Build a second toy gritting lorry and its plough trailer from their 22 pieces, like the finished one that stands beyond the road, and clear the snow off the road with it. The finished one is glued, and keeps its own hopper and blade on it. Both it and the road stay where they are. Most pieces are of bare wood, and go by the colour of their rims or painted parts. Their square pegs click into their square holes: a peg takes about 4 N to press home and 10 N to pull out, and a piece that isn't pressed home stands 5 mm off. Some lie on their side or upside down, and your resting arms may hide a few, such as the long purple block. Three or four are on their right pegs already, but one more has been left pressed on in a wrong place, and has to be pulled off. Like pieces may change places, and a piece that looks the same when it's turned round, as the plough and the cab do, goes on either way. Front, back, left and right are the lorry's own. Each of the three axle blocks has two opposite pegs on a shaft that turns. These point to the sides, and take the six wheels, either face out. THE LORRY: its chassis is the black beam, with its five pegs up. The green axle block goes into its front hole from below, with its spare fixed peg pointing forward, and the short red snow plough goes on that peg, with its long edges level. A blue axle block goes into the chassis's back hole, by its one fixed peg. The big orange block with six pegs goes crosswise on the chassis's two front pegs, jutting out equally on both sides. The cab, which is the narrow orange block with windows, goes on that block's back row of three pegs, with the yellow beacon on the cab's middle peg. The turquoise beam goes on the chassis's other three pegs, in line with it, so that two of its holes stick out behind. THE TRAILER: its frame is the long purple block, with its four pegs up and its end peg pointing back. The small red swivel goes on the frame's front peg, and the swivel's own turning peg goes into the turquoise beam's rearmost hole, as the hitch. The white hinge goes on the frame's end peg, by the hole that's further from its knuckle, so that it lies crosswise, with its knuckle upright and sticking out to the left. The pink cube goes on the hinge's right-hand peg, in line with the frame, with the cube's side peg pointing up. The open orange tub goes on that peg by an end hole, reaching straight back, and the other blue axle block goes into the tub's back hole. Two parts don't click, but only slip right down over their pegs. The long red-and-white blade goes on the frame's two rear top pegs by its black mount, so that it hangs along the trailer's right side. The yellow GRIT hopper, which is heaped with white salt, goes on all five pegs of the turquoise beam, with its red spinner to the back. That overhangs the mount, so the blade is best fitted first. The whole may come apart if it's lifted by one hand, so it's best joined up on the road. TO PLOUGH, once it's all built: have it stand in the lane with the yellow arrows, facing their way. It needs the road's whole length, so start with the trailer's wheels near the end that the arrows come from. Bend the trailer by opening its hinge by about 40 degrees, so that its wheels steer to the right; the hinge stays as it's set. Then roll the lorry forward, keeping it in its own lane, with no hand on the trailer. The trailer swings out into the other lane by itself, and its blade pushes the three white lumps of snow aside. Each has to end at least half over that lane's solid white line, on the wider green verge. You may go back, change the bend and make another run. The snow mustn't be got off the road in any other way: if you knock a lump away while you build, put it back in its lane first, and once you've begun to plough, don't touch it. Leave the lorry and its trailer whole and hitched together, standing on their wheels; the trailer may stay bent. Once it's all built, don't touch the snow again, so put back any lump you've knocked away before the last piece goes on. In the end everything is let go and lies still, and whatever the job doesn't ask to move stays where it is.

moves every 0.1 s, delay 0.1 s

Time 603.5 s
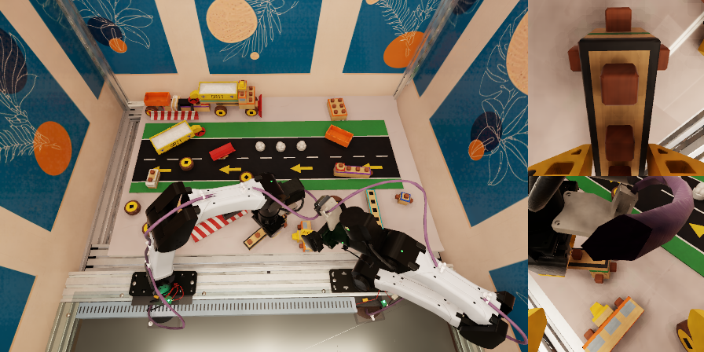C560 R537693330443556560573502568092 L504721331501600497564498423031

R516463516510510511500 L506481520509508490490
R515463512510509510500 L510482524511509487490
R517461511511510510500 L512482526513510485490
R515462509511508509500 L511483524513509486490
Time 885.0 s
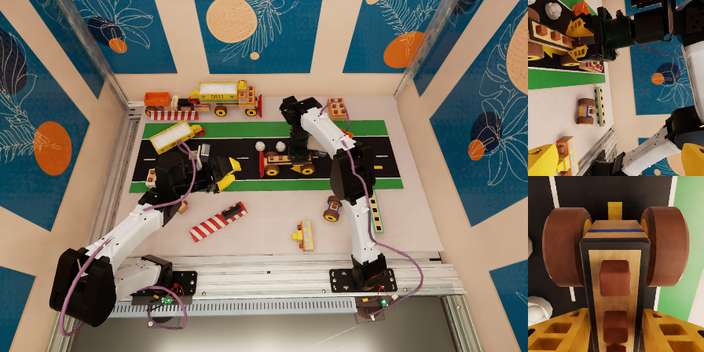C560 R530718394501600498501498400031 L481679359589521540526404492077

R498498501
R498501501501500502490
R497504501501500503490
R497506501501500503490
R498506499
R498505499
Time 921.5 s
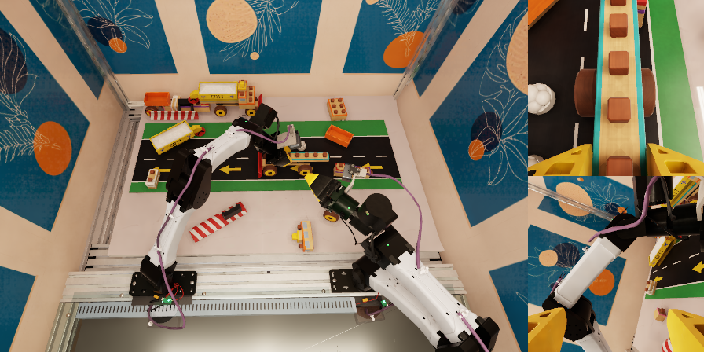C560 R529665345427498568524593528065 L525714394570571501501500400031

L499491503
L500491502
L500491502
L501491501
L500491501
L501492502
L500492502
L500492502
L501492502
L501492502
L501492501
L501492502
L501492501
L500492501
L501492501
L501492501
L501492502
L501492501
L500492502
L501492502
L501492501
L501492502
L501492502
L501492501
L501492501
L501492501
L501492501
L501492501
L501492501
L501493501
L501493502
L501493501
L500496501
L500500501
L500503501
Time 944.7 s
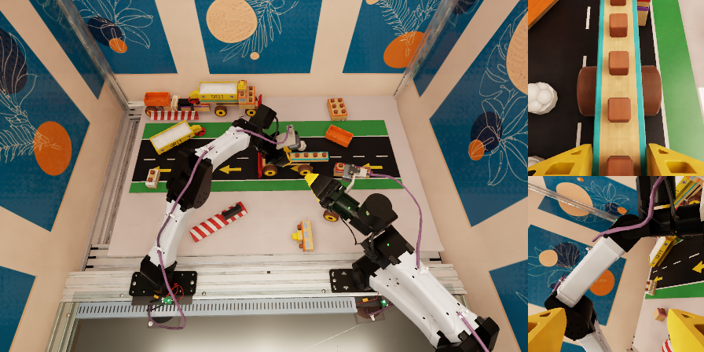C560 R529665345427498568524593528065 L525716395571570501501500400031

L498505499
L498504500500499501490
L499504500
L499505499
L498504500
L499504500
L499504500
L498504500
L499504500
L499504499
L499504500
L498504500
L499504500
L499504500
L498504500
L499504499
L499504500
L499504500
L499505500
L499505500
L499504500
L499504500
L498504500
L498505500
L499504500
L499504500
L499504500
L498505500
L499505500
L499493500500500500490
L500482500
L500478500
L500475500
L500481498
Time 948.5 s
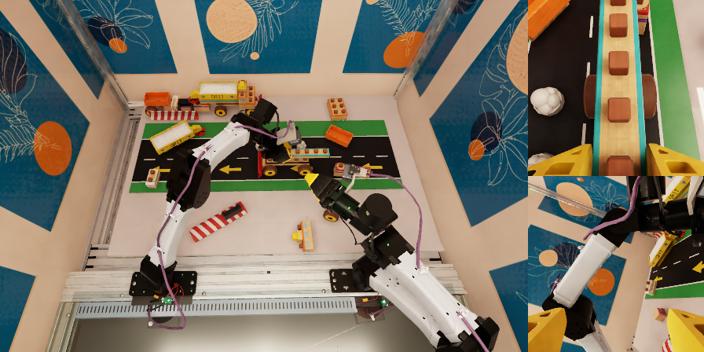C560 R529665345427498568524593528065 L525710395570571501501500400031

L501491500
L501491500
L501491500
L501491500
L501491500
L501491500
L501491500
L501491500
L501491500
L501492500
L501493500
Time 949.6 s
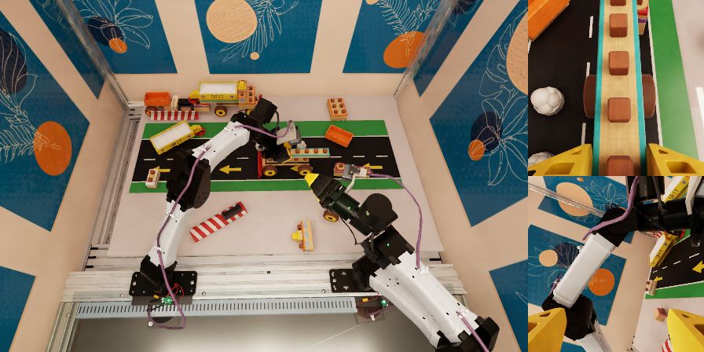C560 R529665345427498568524593528065 L525710395570571501502500400031

L501494499
L501494499
L501494499
L501494499
L501494500
L501494499
L501494499
L501495499
L501495499
L500495499
L501495499
L500498499
L500501499
L500504499
L500505499
L500507499
L500508499
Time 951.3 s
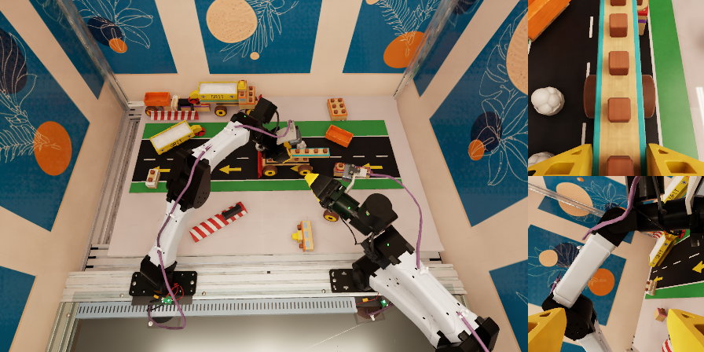C560 R529665345427498568524593528065 L525710395570571501502499400031

L500506500
L501504501
L501501501
L501501501
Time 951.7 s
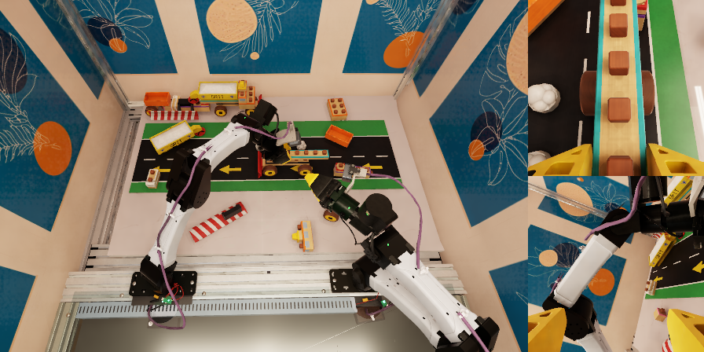C560 R529665345427498568524593528065 L524712394570572500502499400031

L501501501
hold
hold
hold
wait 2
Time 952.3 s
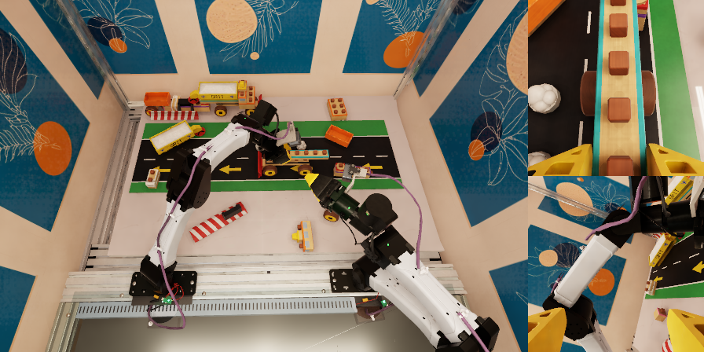C560 R529665345427498568524593528065 L524713394570572500502499400031

L501497501
L501495501
L501494500
L500494500
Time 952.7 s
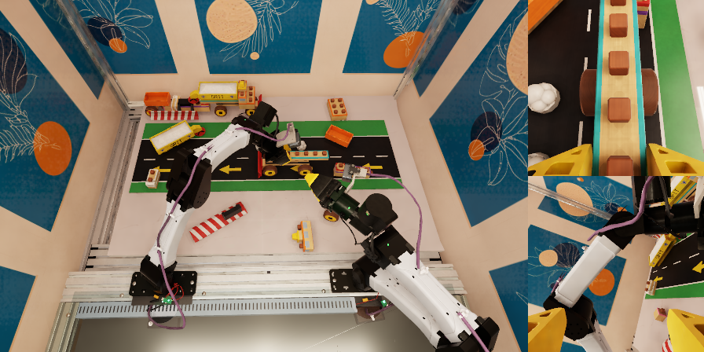C560 R529665345427498568524593528065 L525713395570571501502500400031

L500495500
L500495499
L500495499
L500495499
L500495499
L500495499
L500495499
L500496499
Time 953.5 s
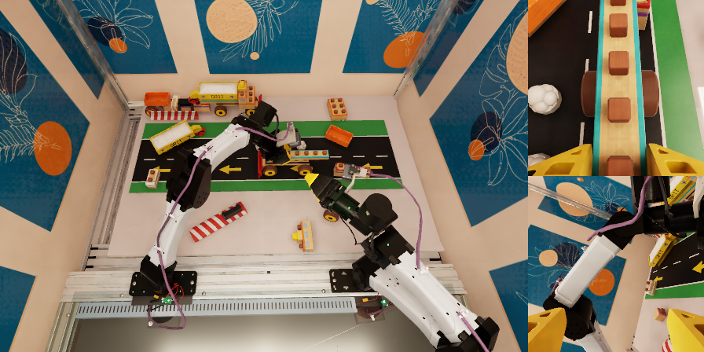C560 R529665345427498568524593528065 L525713395571571501502500400031

L500497499
L500497499
L500497499
L500499499
L500502499
L500503499
L500504500
L501502500
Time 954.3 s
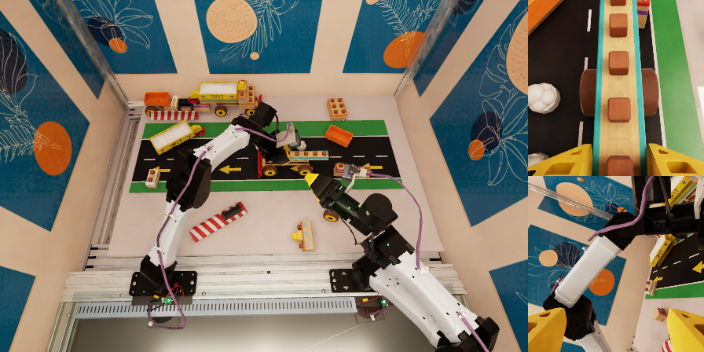C560 R529665345427498568524593528065 L525714395570571501502500400031

L501502501
L500503500
L500504500
L500505499
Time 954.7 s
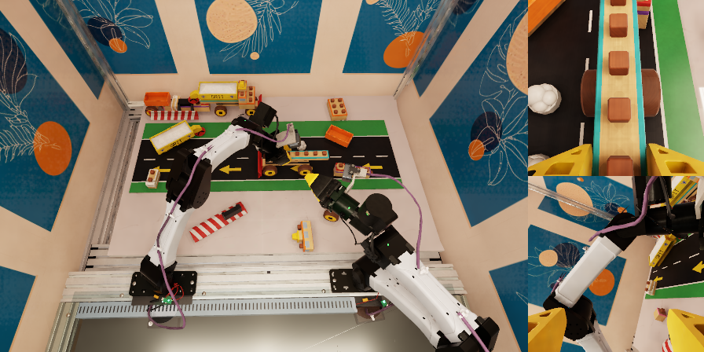C560 R529665345427498568524593528065 L525714395571571502502501400031

L500505500
L500504500
L500503500
L500503500
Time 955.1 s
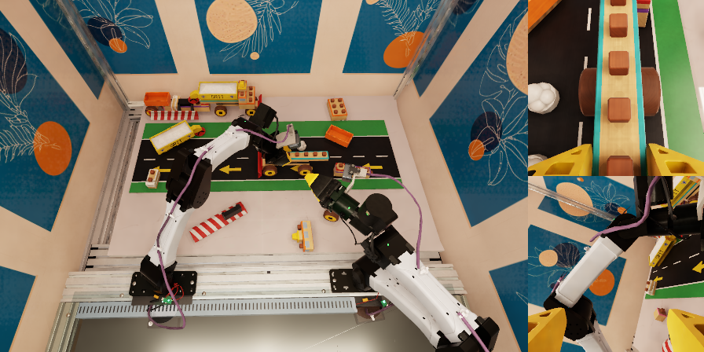C560 R529665345427498568524593528065 L525715395571571501501501400031

L500503500
L500503500
L500502500
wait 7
L499508499499500501490
L497516498499499502490
L494522496497499505490
L491527495495498507490
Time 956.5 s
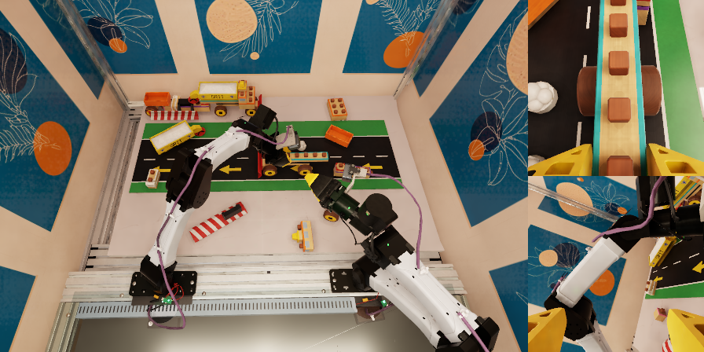C560 R529665345427498568524593528065 L525716395572570502501501400031

L487534492493498511490
L484541490492497513490
L481547488490497515490
L478552486489496517490
L479551487488496517490
L479550488488496516490
L480550487488496515490
L480551487488496514490
L479551487489496515490
L479550487490496517490
L479549487491497518490
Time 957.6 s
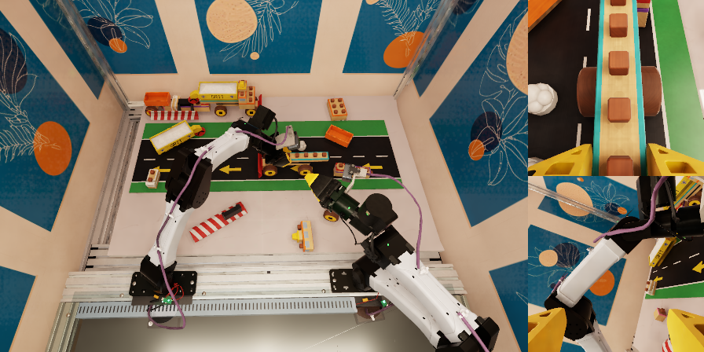C560 R529665345427498568524593528065 L525716395572569501501501400031

L479549486491497519490
L479550486491497518490
L479550486491497517490
L479550486491497516490
L479551486491496515490
L480550486490497517490
L480550487488497518490
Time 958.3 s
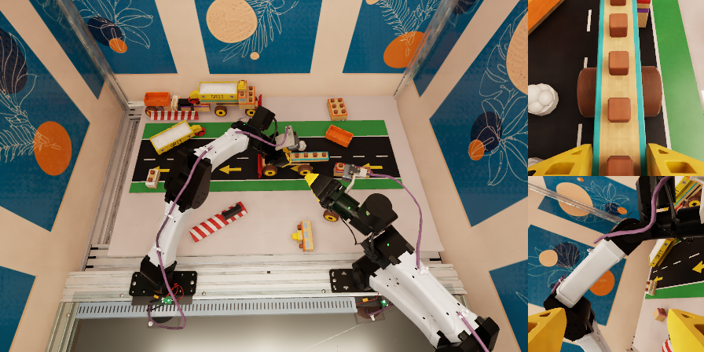C560 R529665345427498568524593528065 L525716395573568502501502400031

L480549487487497519490
L481548488487497520490
L482550488488497518490
L482551487490497516490
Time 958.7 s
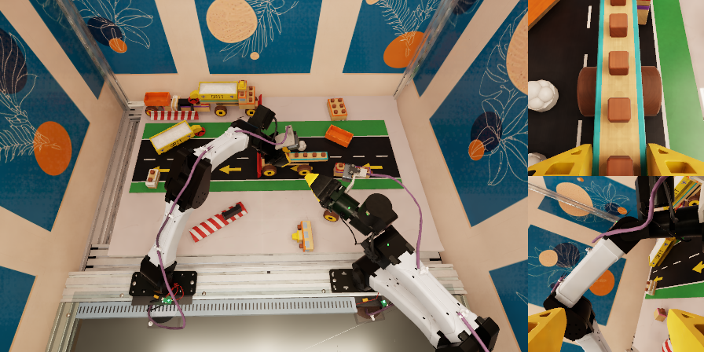C560 R529665345427498568524593528065 L524716395571570502502500400031

L481552486490497516490
L480554486489497516490
L480554486489497517490
L480554486489497517490
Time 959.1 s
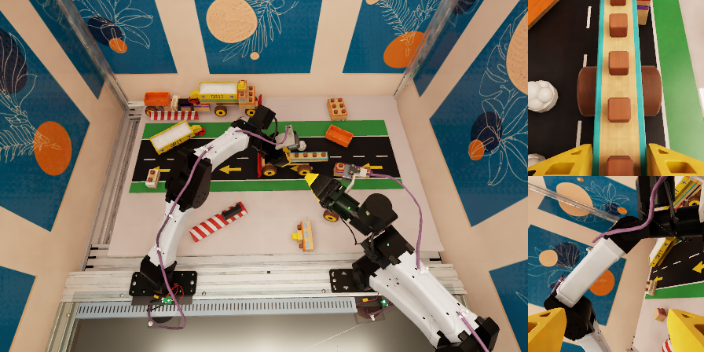C560 R529665345427498568524593528065 L524716395572570502501501400031

L487537491493498511490
L495521496497499506490
L498511498499499503490
L501503500500500501490
L501503500
L500504500
L500504500
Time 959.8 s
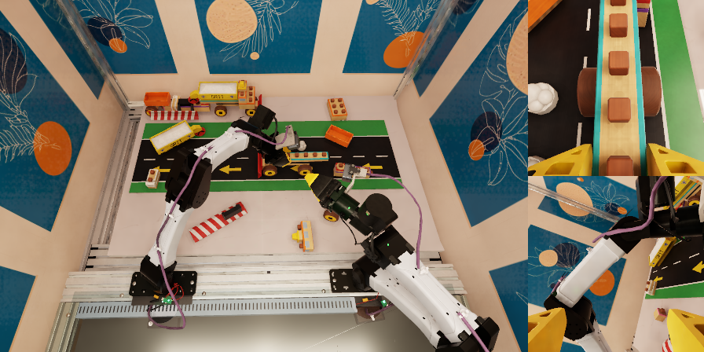C560 R529665345427498568524593528065 L525716395572569501501501400031

L500504500
L500504500
L500504500
L500504500
L500504500
L500504500
L500504500
L500504500
L499504501
L499504501
L499504501
L499504501
L499504501
L499504501
L500504501
L499504501
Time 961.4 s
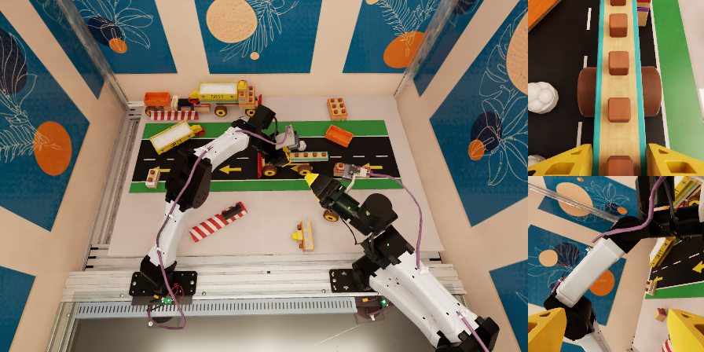C560 R529665345427498568524593528065 L524716395572570502501501400031

L500504501
L500504501
L500504501
L500504501
L500504501
L500504501
L498508499499499502490
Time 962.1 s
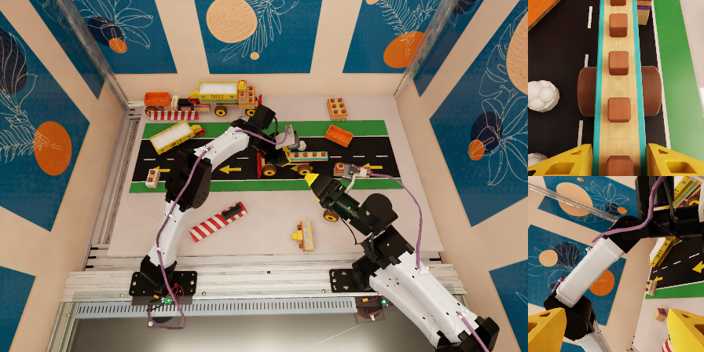C560 R529665345427498568524593528065 L524716395571570502502501400031

L497512498498499503490
L494520496496499505490
L491527494495498507490
L488534492493498510490
L485541489491498512490
L482546487490497513490
L479551486489497515490
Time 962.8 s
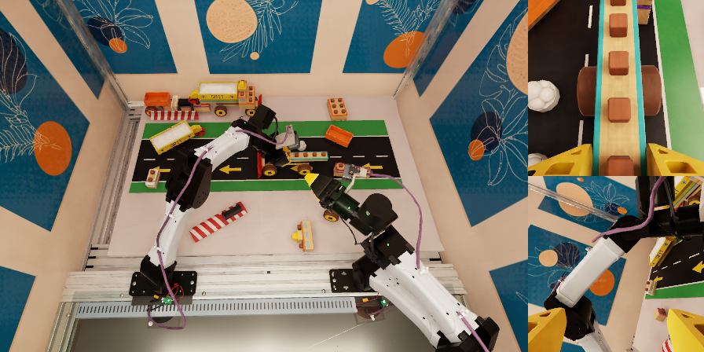C560 R529665345427498568524593528065 L524716395571570502502501400031

L480551486488497515490
L480550486488497515490
L480551486488497514490
L480551486488497513490
L480551485489497513490
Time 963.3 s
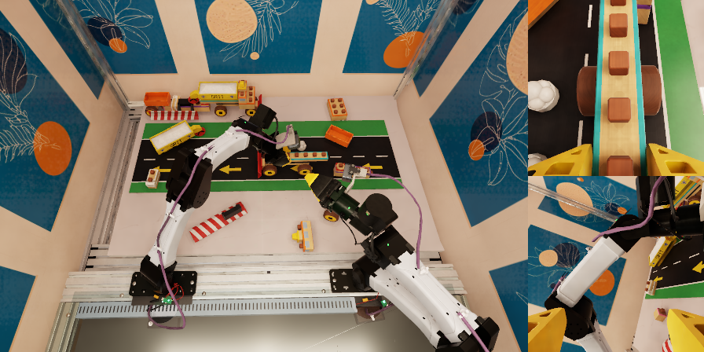C560 R529665345427498568524593528065 L524716395571571502502501400031

L481550484490497514490
L481550484491497515490
L480550484492498516490
L479550485492497515490
L479551486491497515490
L478551486491497514490
L478551486491497513490
L478551486490497514490
L479550485489497515490
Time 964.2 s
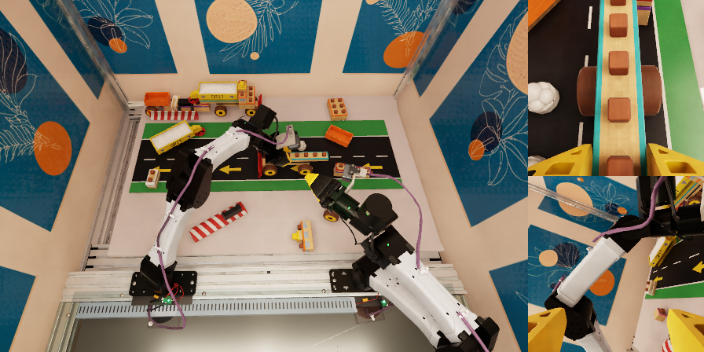C560 R529665345427498568524593528065 L525716395572570502501501400031

L479549484488497516490
L479549485488497517490
L479550485488497516490
L478550485490497515490
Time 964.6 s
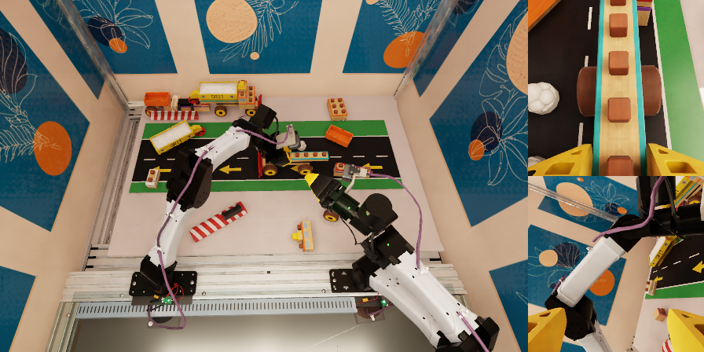C560 R529665345427498568524593528065 L525716395571570501502500400031

L472561481488496518490
L467571476485496522490
L467570476485496522490
L468569476485496522490
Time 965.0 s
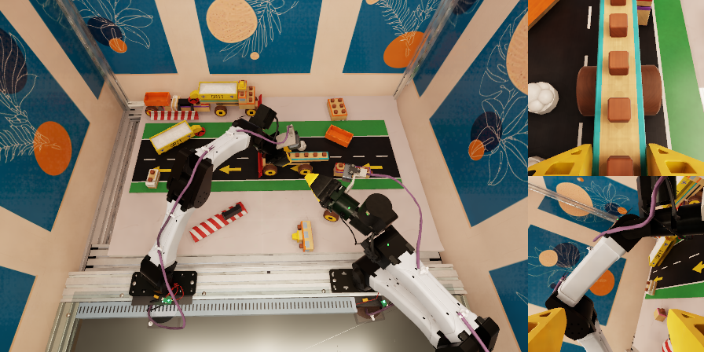C560 R529665345427498568524593528065 L525716395571570501501501400031

L468569476485496522490
L468569476485496522490
L467569476485496522490
L467569476485496522490
L467569476485496522490
L467569476485496522490
L467569476485496522490
L468569476485496522490
L468569476485496522490
L468569476485496522490
L467569476485496522490
L500500500500500500490
hold
L499503499
L498505498
L498505499
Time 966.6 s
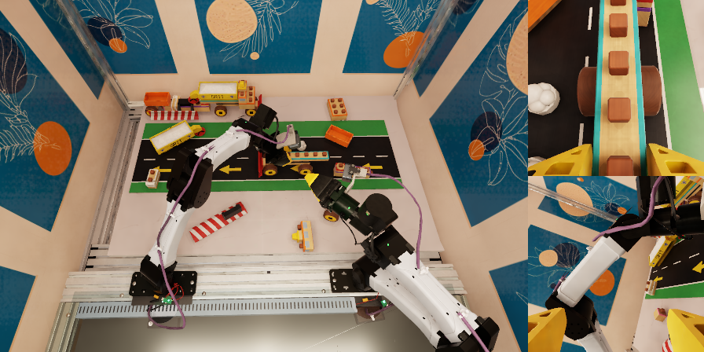C560 R529665345427498568524593528065 L525716395571570502502501400031

L498505498
L498505498500500501490
L498504497
L498504498
L497505498
L497504498
L497505498
L498504497
L498505497
L497505498
L497505498
L497504498
L498504497
L498504498
L498505498
L497504498
L497504498
L497504498
L498505498
L498504497
L498504497
L497504498
L497505498
L497504498
L498504498
L498504498
L498504497
L497504498
L497505498
L497508498499499502490
L497512497499499503490
L494519496497498506490
L490527494495498508490
L487533492493497510490
L484540490492497512490
L481546488491497514490
L479551487489496515490
L479551487489496515490
L480550488487496515490
L480550487488496514490
L480551487488496512490
L480551486489497514490
L480550485490497515490
L480550485491497517490
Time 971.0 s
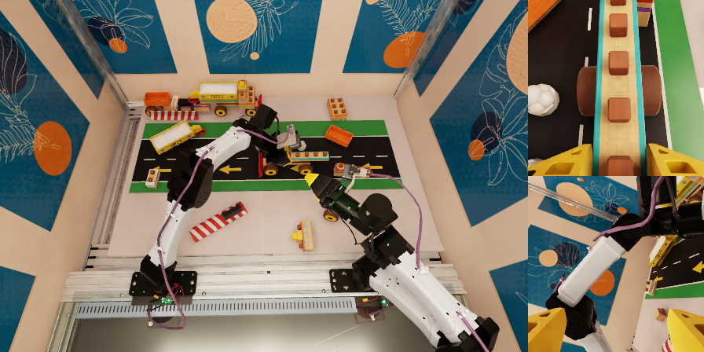C560 R529665345427498568524593528065 L525716395571570501501501400031

L479549485492497518490
L478550486492497517490
L477550486492496515490
L476551486492496514490
L477551486491496513490
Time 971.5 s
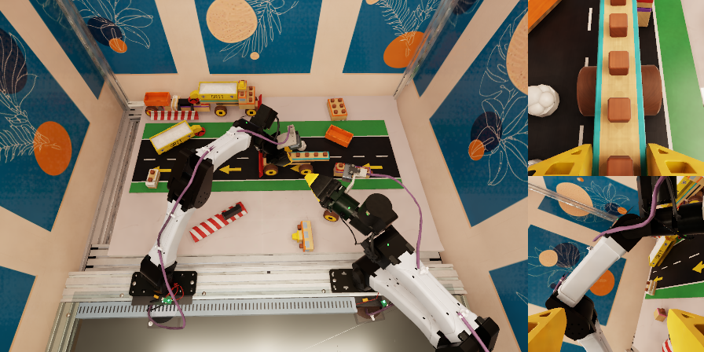C560 R529665345427498568524593528065 L526716395572570502501502400031

L477550486489496515490
L478549486488496516490
L479548486486496518490
L479547486485497519490
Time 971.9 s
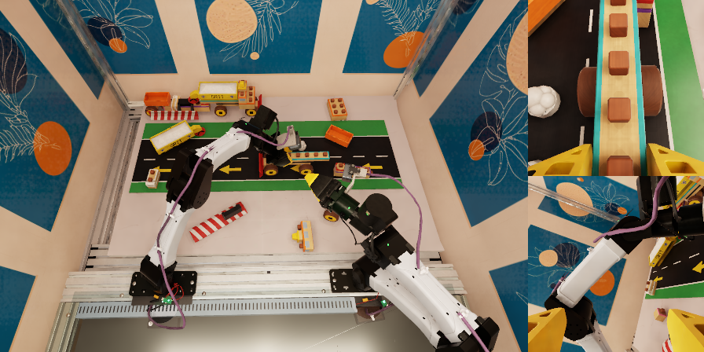C560 R529665345427498568524593528065 L526716395572570503501502400031

L479549486487497517490
L478550485490496515490
L472560481488496518490
L466570477486495522490
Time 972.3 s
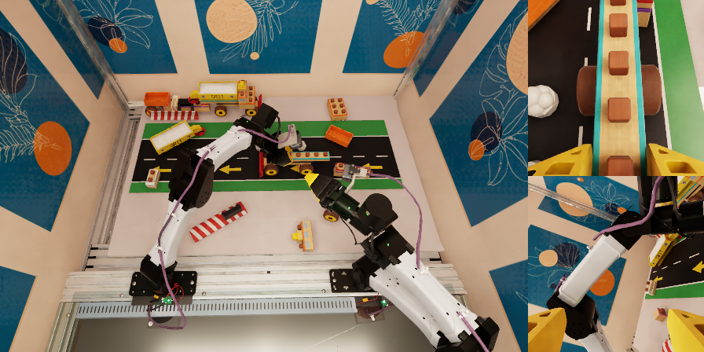C560 R529665345427498568524593528065 L526716395571571501501501400031

L466569477485495522490
L466568477485495522490
L466567477485495522490
L467565477485496521490
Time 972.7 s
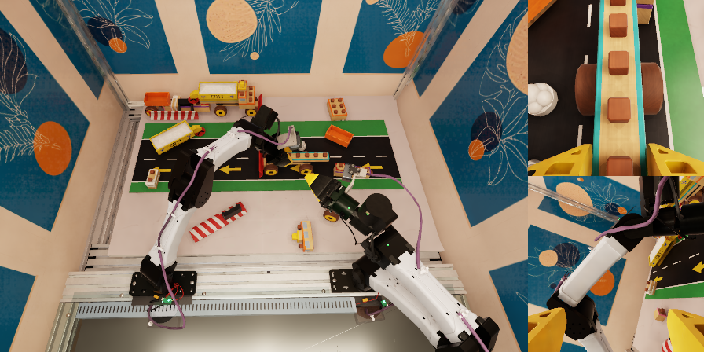C560 R529665345427498568524593528065 L526717395571571502502501400031

L467565477485496521490
L467565477485496522490
L467565477485496521490
L467565477485496521490
L467565477485496521490
L467565477485496521490
L467565477485496521490
L467565477485496521490
L467565477485496521490
L500500500500500500490
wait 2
L498503500
L498502499
L498499499500500500490
L498498498
L498499498
L498499498
L498499498
L498499498
L498499498
L498499498
L498499498
L498499498
L498499498
L498499498
hold
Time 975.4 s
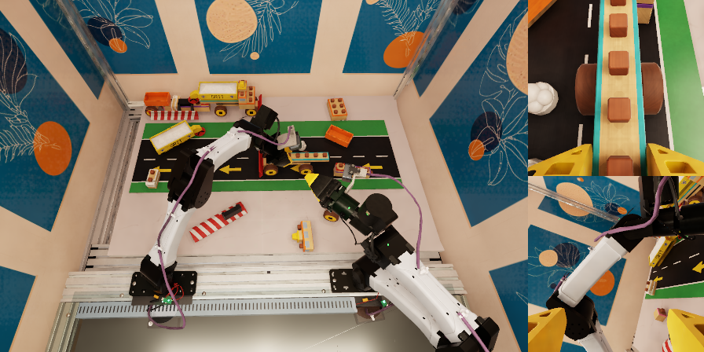C560 R529665345427498568524593528065 L526717395571571502502501400031

hold
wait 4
L495499499
L491499499
L484499499
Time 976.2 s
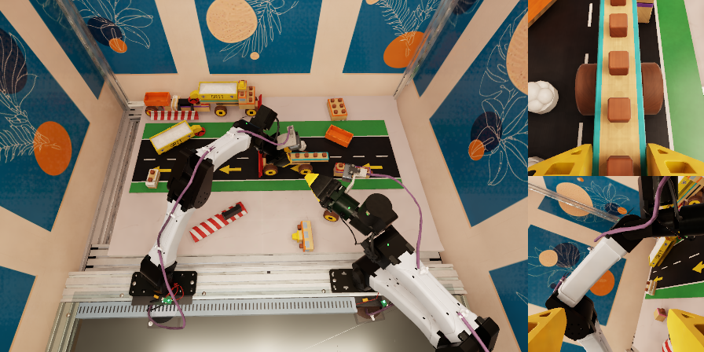C560 R529665345427498568524593528065 L524717395570571502503501400031

L478500498
L471500498
L466500497
L464500497
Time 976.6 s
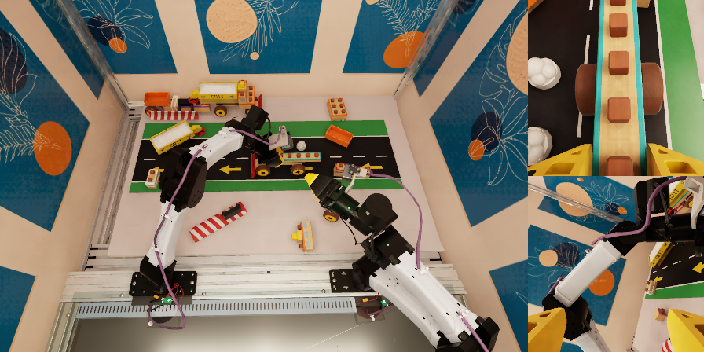C560 R529665345427498568524593528065 L515717395570572503503500400031

L464500497
L464500497
L464500497
L463500497
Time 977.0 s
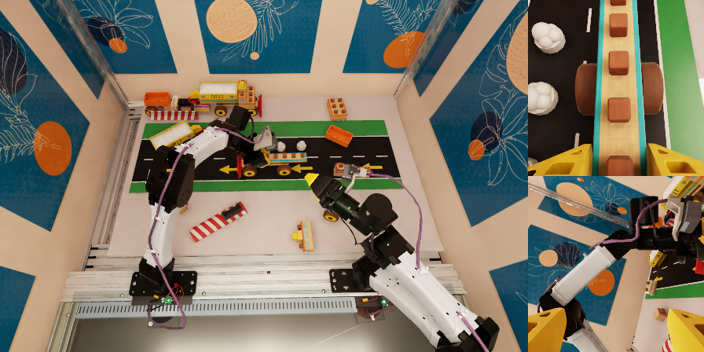C560 R529665345427498568524593528065 L503717394570571503504500400031

L462500497
L475499498
L477499498500503499490
L480500497500503499490
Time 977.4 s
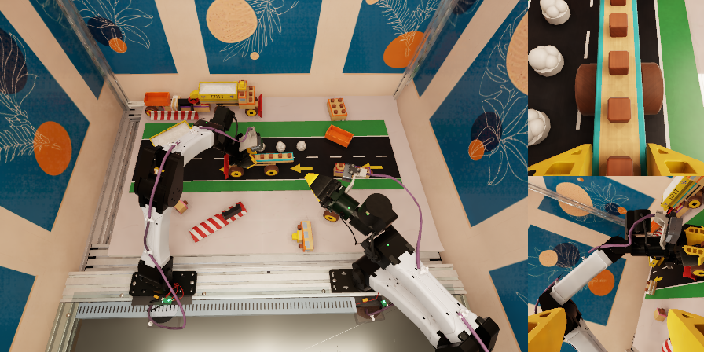C560 R529665345427498568524593528065 L493717394570571503504501400031

L478500497
L483500497
L486500497
L489500497
